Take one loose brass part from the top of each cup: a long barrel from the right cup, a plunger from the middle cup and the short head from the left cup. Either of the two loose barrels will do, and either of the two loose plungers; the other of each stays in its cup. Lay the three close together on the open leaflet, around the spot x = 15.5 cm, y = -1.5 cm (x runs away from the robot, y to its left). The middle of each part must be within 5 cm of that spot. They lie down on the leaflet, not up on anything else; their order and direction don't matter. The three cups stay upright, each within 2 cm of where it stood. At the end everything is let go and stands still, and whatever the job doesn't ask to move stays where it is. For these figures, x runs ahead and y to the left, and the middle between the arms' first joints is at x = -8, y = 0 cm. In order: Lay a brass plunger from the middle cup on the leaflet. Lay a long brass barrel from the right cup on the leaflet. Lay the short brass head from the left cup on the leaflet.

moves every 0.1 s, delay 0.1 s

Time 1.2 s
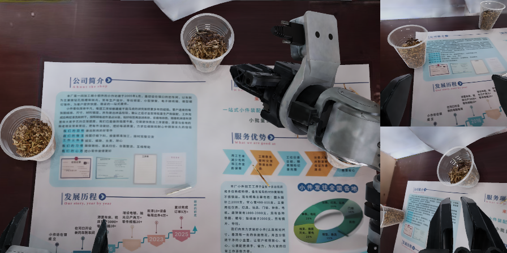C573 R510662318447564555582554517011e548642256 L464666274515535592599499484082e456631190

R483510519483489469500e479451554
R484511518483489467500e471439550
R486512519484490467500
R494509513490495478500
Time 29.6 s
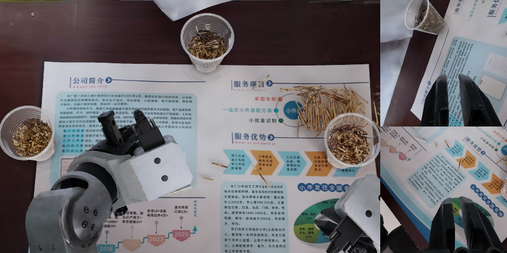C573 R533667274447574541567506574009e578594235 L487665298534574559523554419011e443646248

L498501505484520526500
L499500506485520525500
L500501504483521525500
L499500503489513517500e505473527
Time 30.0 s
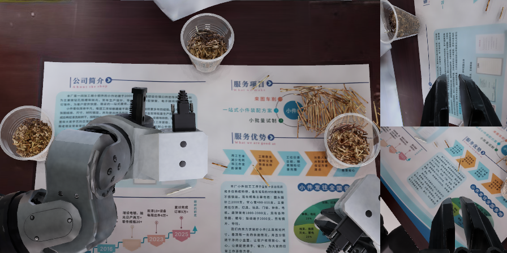C573 R533667274447574541567506574009e578594235 L487665299521591535484539409011e443637263

L498499504495505508500e502483515
L498499503
L499495506
L499493508503498499500
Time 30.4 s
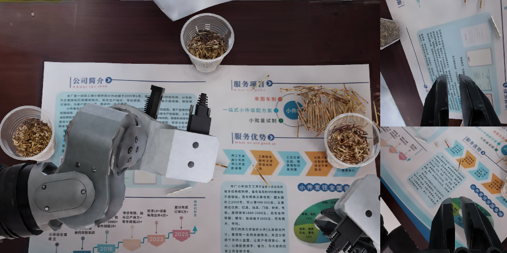C573 R533667274447574541567506574009e578594235 L487666298516595528475531408011e444633268

L499492509503498499500
L499493508503498499500
L499495506
L500498503
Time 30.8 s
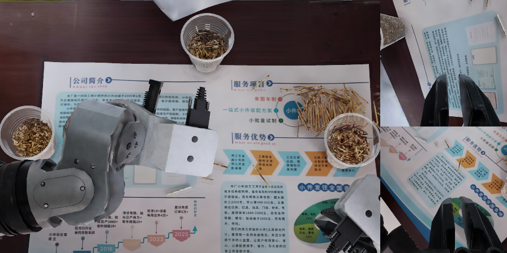C573 R533667274447574541567506574009e578594235 L487665300516594530477533409011e444632268

hold
hold
hold
Le497487507
Le495473513
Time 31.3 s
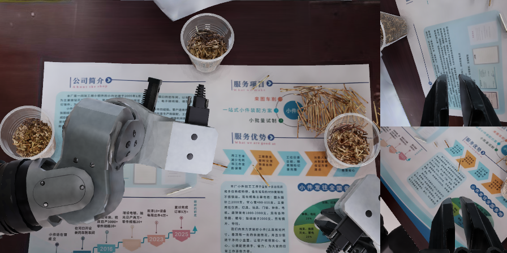C573 R533667274447574541567506574009e578594235 L487664301517593531478535409011e444631269

L499502496e494464515
L499507492496500501500e497463513
L498506493497500501500e499460512
L494503497498499502500e501455511
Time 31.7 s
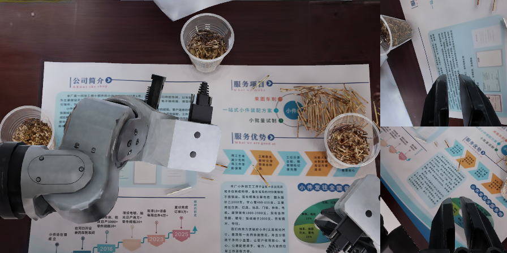C573 R533667274447574541567506574009e578594235 L489664300519593531477535409011e443619274

L491501499499497503500e502452509
L493499502501497502500e506451507
L493498504502496501500e510451505
L493499502501495500500e512451502
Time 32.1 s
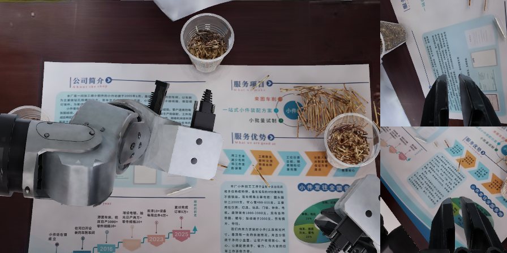C573 R533667274447574541567506574009e578594235 L488665299517594529472532410011e445606277

L494497503501494499500e517452500
L496495505502494498500
L495497506502494499500
L496495508503495499500
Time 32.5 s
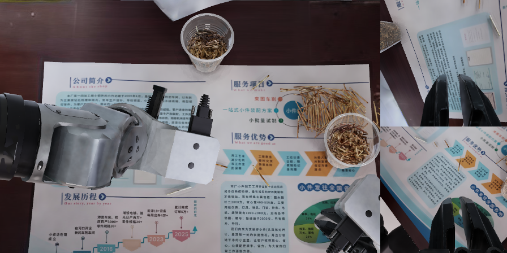C573 R533667274447574541567506574009e578594235 L487667297516595527474530408011e448596277

L499492510504497499500
L501493506503498499500
L500496505
L500497502
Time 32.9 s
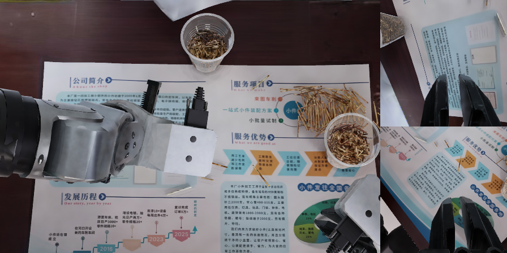C573 R533667274447574541567506574009e578594235 L487665299516594530477533408011e448594277

L500498502
L501498501
hold
hold
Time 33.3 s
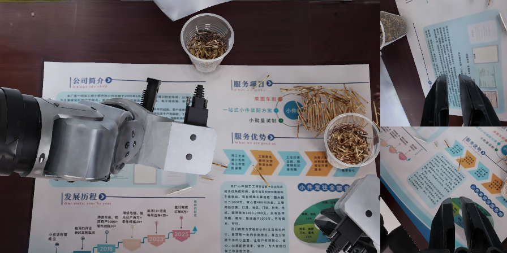C573 R533667274447574541567506574009e578594235 L487665300516594530478534409011e447593276

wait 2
L482500500498508505500
L465499500495517510500
L453499500494524513500
L451502497492526514500
L450504495491526515500
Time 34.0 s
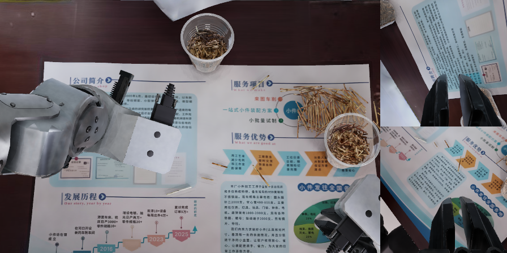C573 R533667274447574541567506574009e578594235 L476663300512597523460526412011e442589272

L449503497491526516500
L448502497491526516500
L447501497491525516500e482507487
L464502497494517511500e487508491
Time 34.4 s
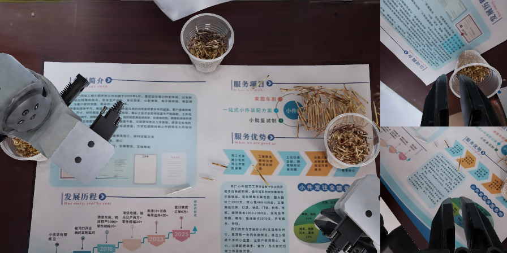C573 R533667274447574541567506574009e578594235 L457663300499599510431507428011e436588267

L482501499497509506500
L497499501500504502500
hold
hold
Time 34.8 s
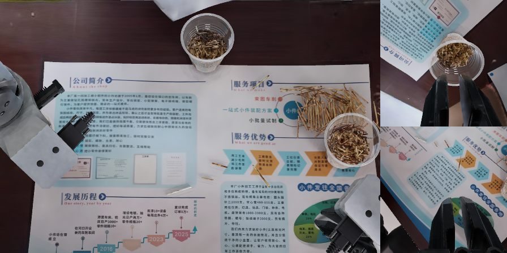C573 R533667274447574541567506574009e578594235 L453663300496600508426502433011e434590265

hold
hold
hold
hold
